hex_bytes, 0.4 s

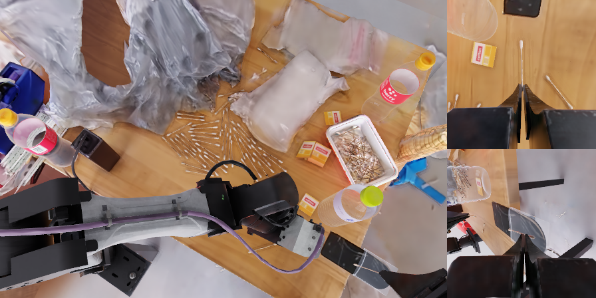R 355 736 -42, -38 56 74, 50 79 -34, 0. L 126 704 61, 69 70 -19, -39 14 -91, 3. Camera 758, 0 95 31, 100 0 0

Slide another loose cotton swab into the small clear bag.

8008008008057E77F4FFF8DC8D7884842732835FFF
